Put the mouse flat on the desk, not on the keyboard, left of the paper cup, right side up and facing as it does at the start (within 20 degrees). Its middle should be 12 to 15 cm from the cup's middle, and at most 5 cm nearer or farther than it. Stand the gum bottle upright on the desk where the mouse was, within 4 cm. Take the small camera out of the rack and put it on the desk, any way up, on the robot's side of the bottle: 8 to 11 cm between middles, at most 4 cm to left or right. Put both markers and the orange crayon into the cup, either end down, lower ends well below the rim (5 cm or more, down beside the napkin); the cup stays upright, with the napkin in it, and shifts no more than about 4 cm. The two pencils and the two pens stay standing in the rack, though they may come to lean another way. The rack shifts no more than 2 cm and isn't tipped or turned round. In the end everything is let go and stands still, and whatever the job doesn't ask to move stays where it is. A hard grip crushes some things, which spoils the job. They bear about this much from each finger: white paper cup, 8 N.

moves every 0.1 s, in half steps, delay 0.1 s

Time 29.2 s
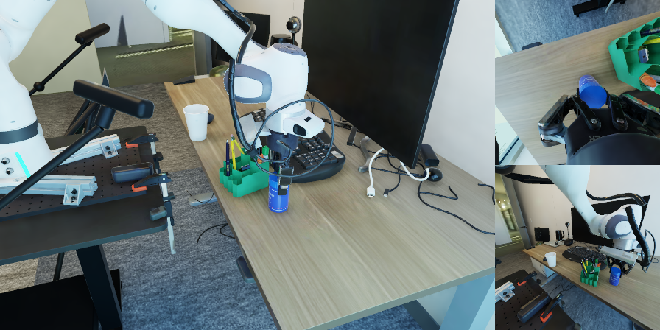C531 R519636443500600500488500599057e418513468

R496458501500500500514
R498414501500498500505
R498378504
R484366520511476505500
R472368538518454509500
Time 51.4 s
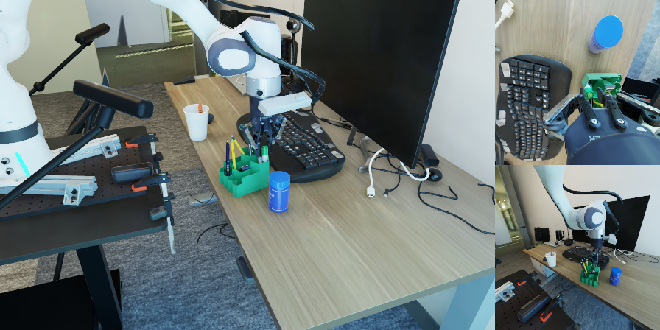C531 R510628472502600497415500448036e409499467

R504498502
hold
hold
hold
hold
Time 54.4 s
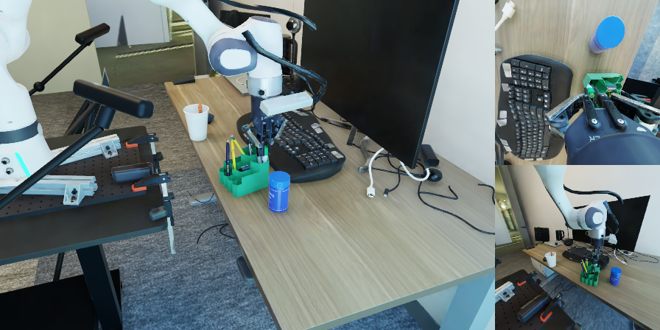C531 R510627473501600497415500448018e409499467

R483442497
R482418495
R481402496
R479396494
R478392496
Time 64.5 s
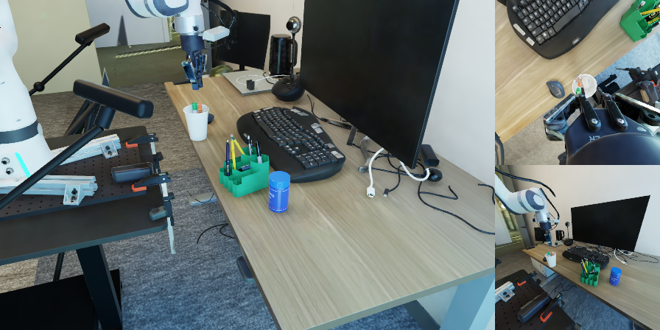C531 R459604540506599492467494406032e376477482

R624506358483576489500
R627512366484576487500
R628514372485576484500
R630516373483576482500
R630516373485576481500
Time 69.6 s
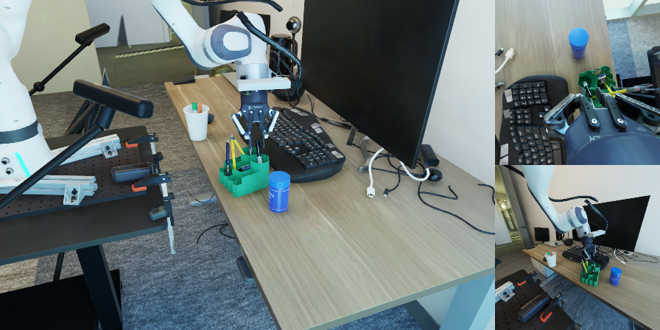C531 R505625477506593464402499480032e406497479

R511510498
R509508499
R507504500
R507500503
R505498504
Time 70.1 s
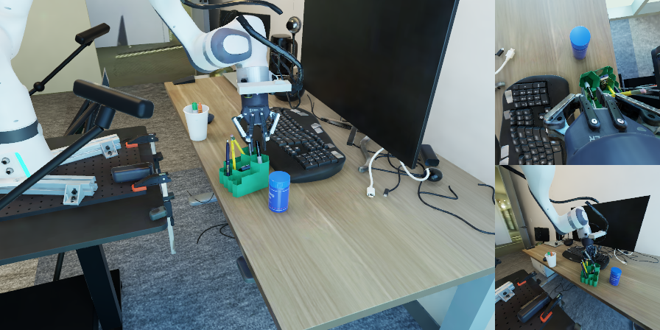C531 R506626476508593465402500479032e406498479

R504498502
hold
hold
hold
R497500499500502500468
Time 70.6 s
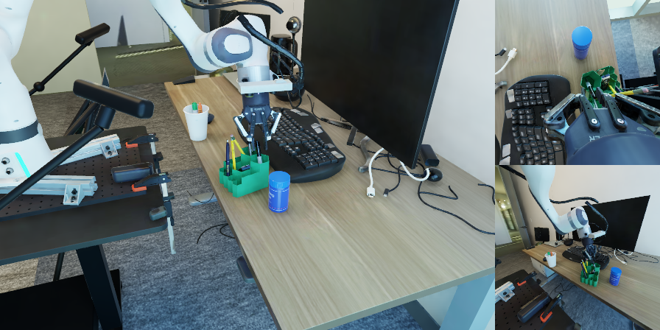C531 R507626476508593464402500479032e407498479

R497498499500502500468
R497498499500500500471
R497498499500500500480
R497498499500500500488
R497498499500500500488
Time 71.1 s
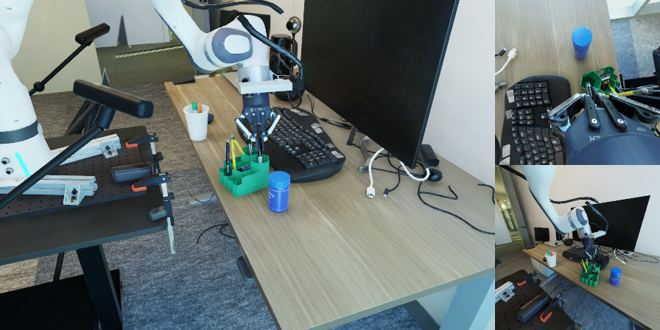C531 R507626476508593464402500479012e406498479

R497498499500500500488
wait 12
R491484504
R486468507
R484444513
R482424517
R482412519
R481408522
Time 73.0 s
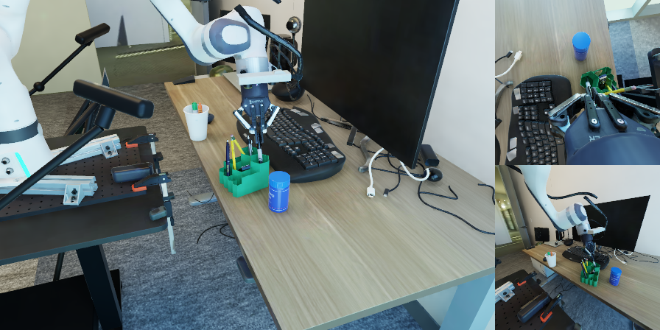C531 R506619477509593464402502479012e403494479

R481406522
R481404522503500505490
R470392534507500507490
R458380549512500507490
R428402584519498507490
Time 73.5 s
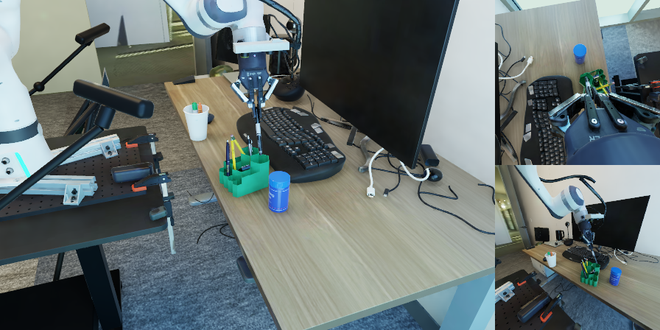C531 R505600481510593463402502479012e394487478

R398428611523498506490
R373456627528496506490
R360474633528496506490
R359478632529498505490
R364476631530500502490
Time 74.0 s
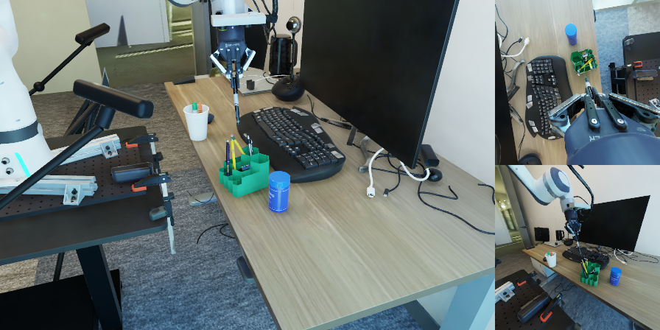C531 R487588502507597477403502477012e379478477

R368474631531500499490
R371474631532502498490
R374474629532502498490
R378474627532502498490
R390482616528502498490
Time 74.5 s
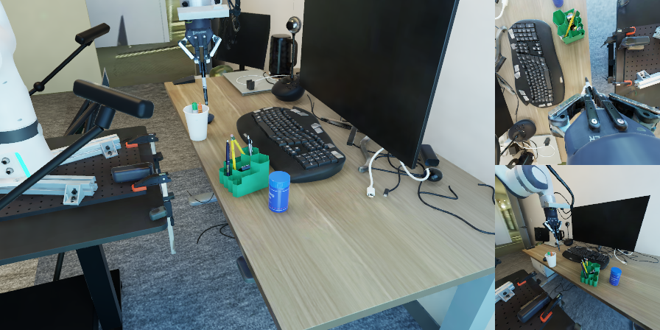C531 R462584527505600494403504476012e364473476

R402490608527502497490
R428512584522504497490
R449530565518504498490
R476534540512504499490
R495532525509504499490
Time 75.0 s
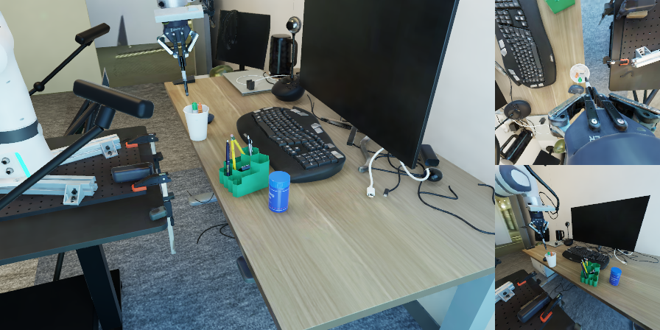C531 R445586544506600506403507476012e355471475

R506518520506504498490
R509510521506504498490
R509504521506504498490
R510500522506504498490
R509500521504504499490
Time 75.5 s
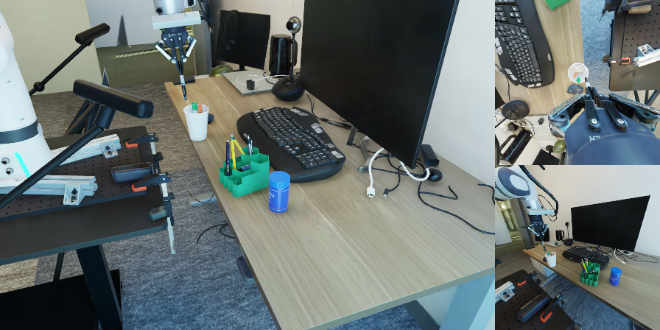C531 R444589544506600507403508476012e356471475

R509500521506504501490
R508500519
R509500513
R508500509
R508498504
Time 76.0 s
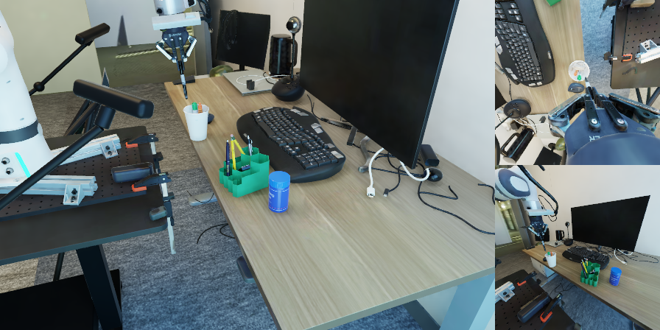C531 R444589546506599509403508478012e356471475

R506498501
hold
hold
hold
hold
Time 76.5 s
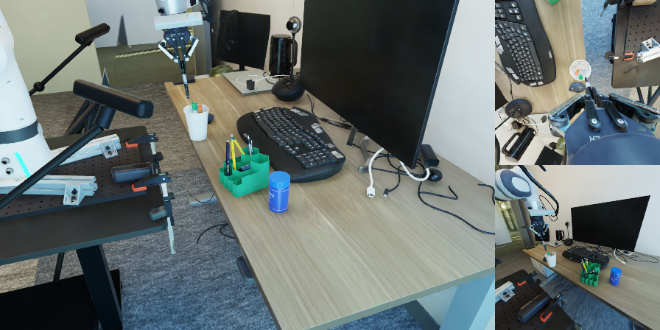C531 R446589547506599510403508478012e357472476

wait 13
R502514496502500499490
R507530493504498499490
R508548494
R512564499506500498490
R515572504
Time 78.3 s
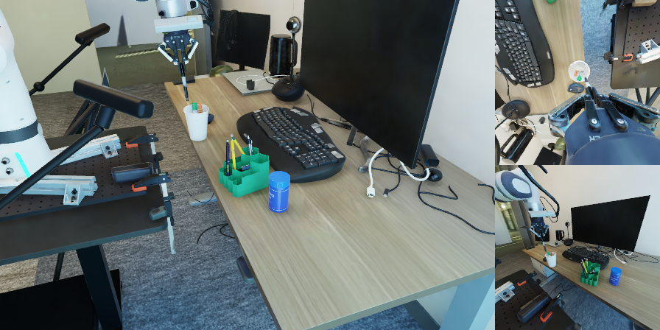C531 R445592546505599510403507477012e359472476

R514576507
R516576509
R516574509
R516572509
R514572507
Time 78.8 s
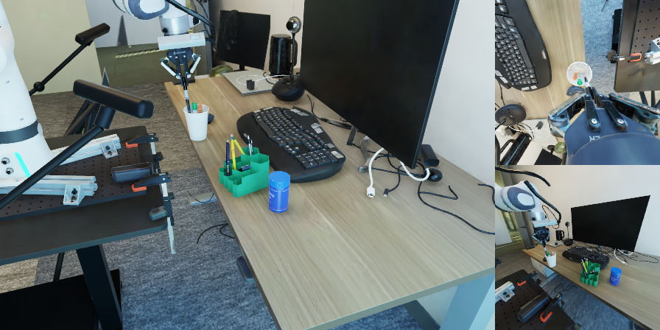C531 R446604546504599512403507478012e366474480

R515564504
R514558503
R513550501
R512546499
R512538499
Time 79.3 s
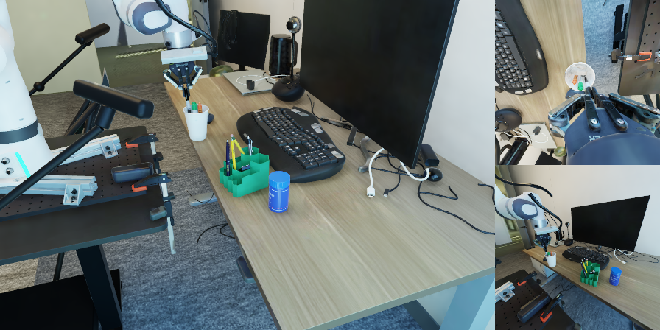C531 R447613547504599512403506478012e372476483

R510532501
R509524499
R509516499
R509512499
R509512499498500494490
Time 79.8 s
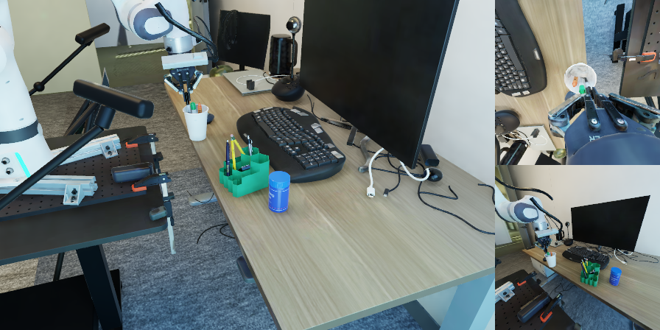C531 R447616547503599512403506478012e375477484

R509512499498500494490
R507510500
R502508503
R498504504
R498500504
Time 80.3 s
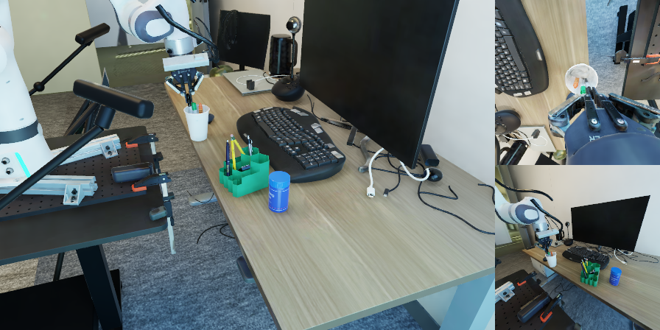C531 R448618547506599512403508477012e376478485

hold
hold
hold
hold
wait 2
R499498498500498500530
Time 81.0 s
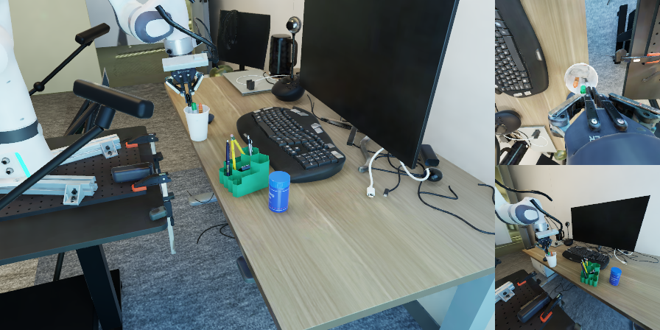C531 R448618547506599512403509478012e376478485

R499498498500498500530
R499498498500498500529
R499498498500498500521
R499498498500498500512
hold
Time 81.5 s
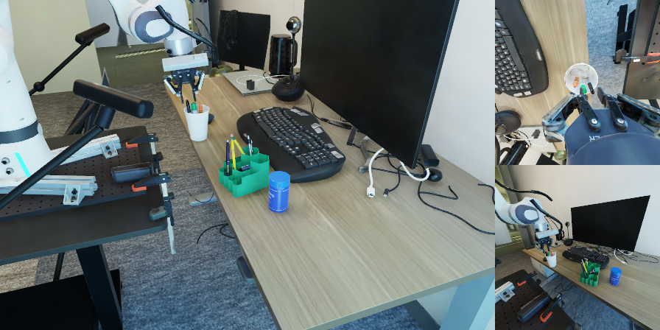C531 R448618547506599512403509478040e376478485

hold
hold
hold
hold
hold
hold
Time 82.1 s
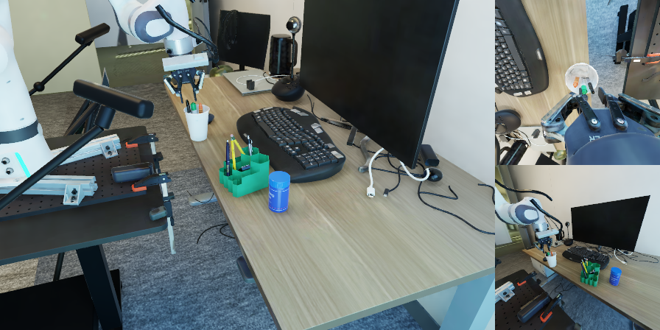C531 R448618547506599512403509477042e376478485

hold
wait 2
R495476496
R493454493
R499414477502508503500
R503384462504514507500
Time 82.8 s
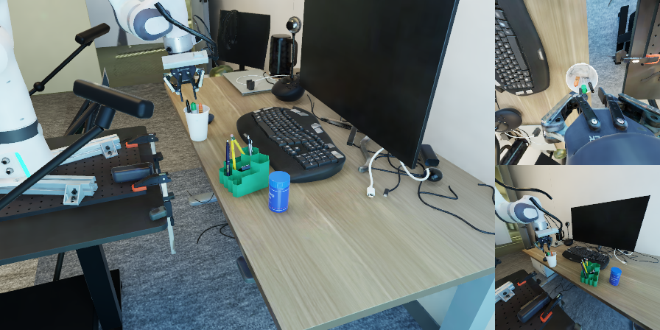C531 R448615547507599512403509477042e373477484

R532404419509530513500
R557436383513544520500
R579476354514554524500
R591504344514558529500
R597514349514558532500
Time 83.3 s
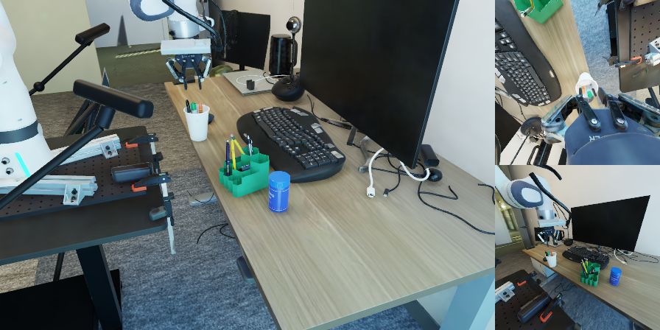C531 R455601531503599516400504497042e365473476

R602516360515558533500
R609520368513558534500
R613524370512558536500
R617526369510560537500
R621528367508562538500
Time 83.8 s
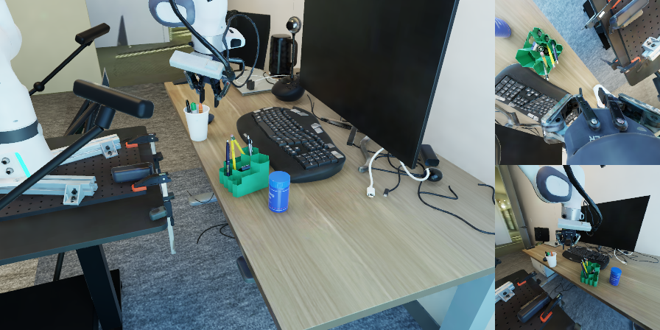C531 R472601496492596525409483537042e376476470

R622530366508562541500
R623530363506562542500
R622544369504560543500
R620558373502560542500
R591594420500546536500
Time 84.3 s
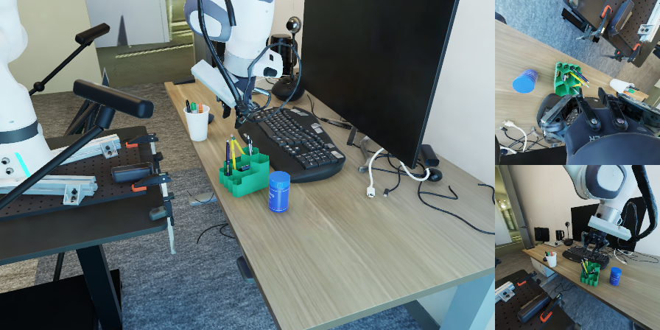C531 R490602467483592535435463566042e395487465

R563624465499532527500
R534630508499518520500
R517618532499510513500
R515586533498508508500
R516560528498506504500
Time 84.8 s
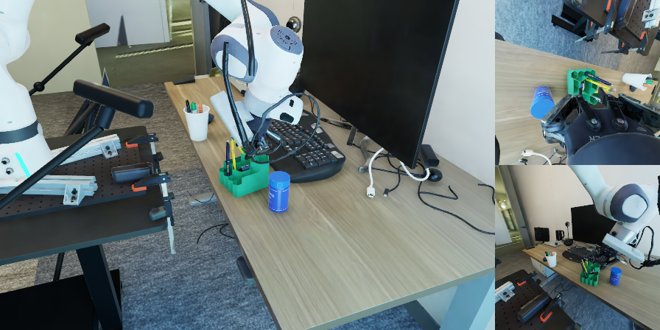C531 R496620460476589538451455574042e410501461

R517538518498506501500
R519526511497506499500
R517522508497506499500
R517522508498506501500
R516522509498506501500
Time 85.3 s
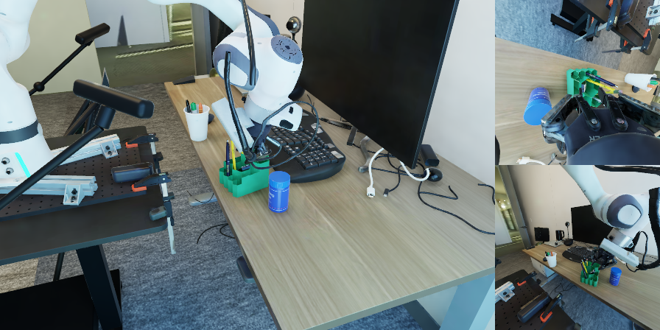C531 R496623462476589538451455574042e412503462

R516522509498506501500
R514520507498506501500
R511518505
R507510503
R504504499
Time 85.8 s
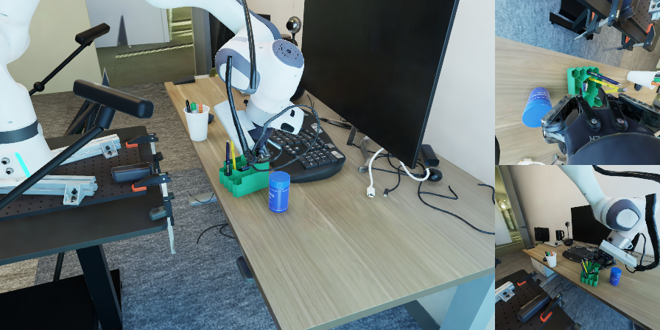C531 R497626463476589539453455576042e413505462

hold
R499496498
R497496499
R497496499
R496498498
R496498498
R496498501
R494498499
R496498501
R496498501
R494498499
R496498501
R496498501
R496498501
R496498501
R494512506
R492526513
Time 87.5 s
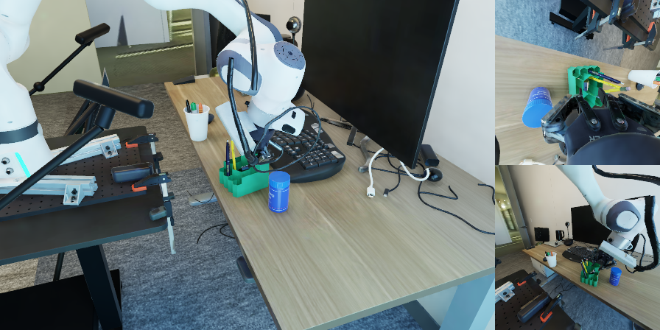C531 R498627463477589539453455576042e414506462

R492532517
R495536518
R498536518
R501534516
R503530512
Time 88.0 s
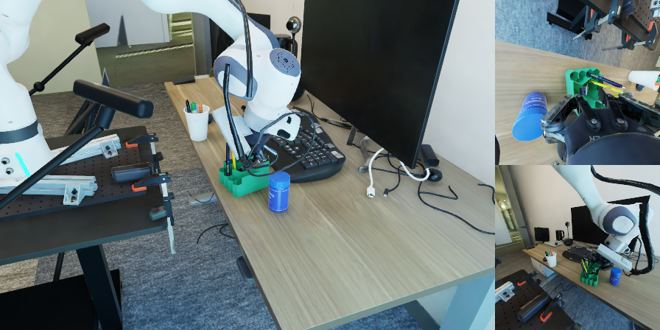C531 R495630465476589539455454576042e414506463

R504528509
R507522507
R509518506
R509516506
R511514505
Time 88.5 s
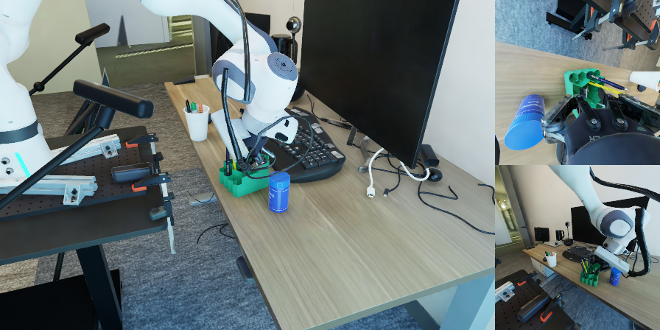C531 R494632466476589539455454577042e414506463

R511514505
R508514504
R507510503
R506506501
R504500499
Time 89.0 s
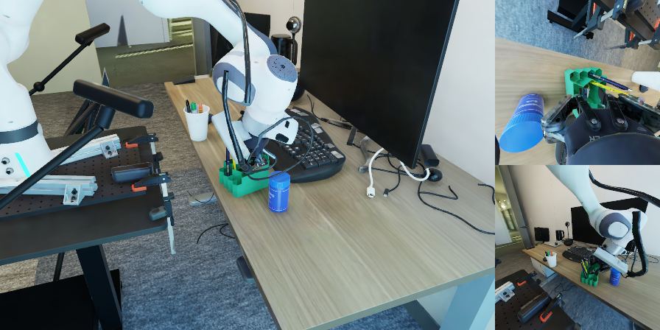C531 R495634467476589539454455576042e415507464

R504498499
R504496499
R503498498
hold
hold
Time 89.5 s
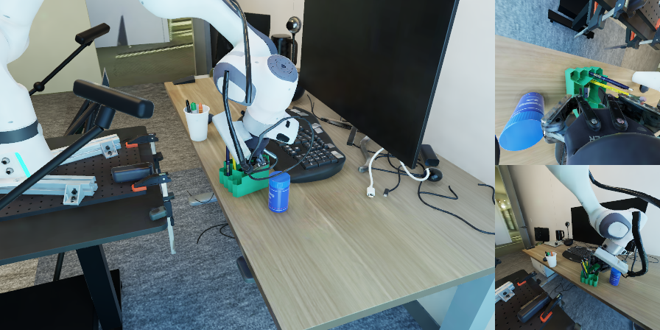C531 R496634467477589538453455576042e415507464

R499500498498500501460
R499500498498500501460
R499500498498500501461
R499500498499500503470
R499500498499500503480
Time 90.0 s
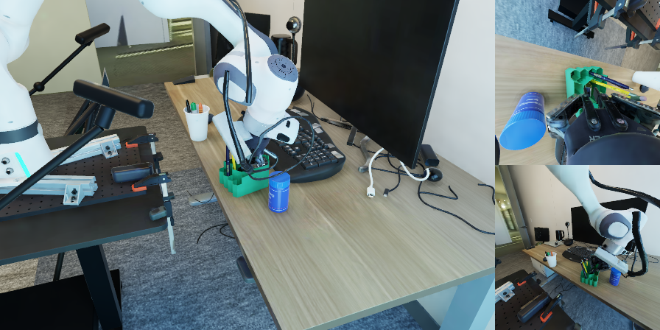C531 R496634467477589538453455576016e415507464

R497500499499500503489
R496500498499500503489
R496500498499500503489
R496500498
R496500498
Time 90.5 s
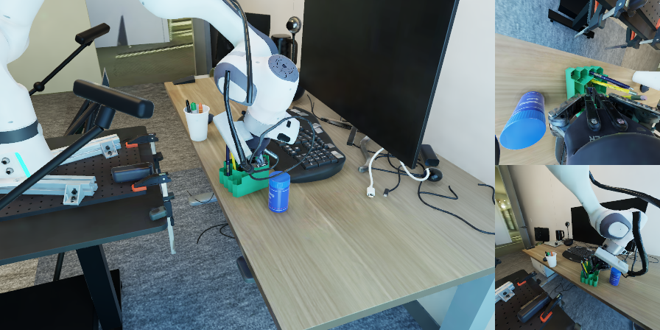C531 R496634467477589538453455576011e415507464

R496500498
R496500498
R496500498
R496500498
hold
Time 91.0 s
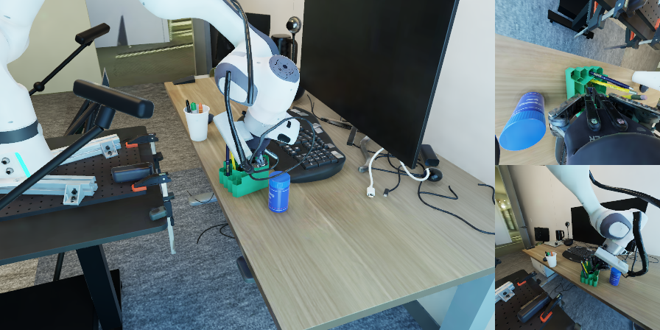C531 R496634467476589539453455576011e415508464

hold
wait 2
R497490495
R497480492
R499468488
R501454487
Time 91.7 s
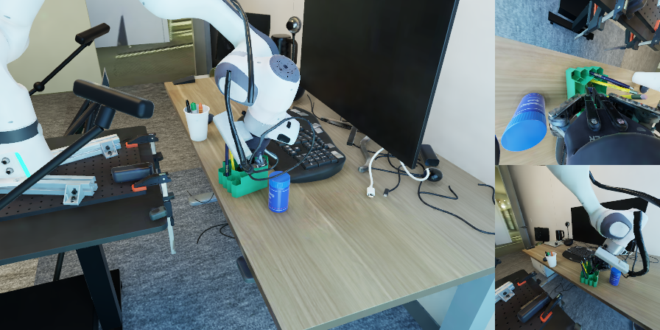C531 R495634466475589538454455576011e415507464

R504434488
R508420490
R512404489
R514394488
R515378468
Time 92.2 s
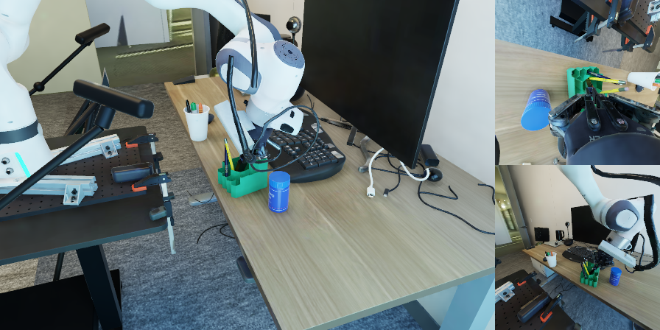C531 R497625463475589537454455576011e413505462

R516368448506500498490
R512398403510502501490
R509434365514502503490
R506494357515500504490
R510542366516498502490
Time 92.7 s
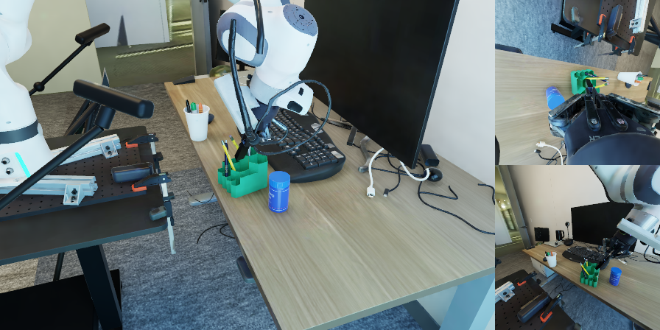C531 R497606447473588540457452576011e411503457

R517584414512496499490
R523604458509494499490
R527606497508494497490
R530600516507494493490
R533582517508496490490
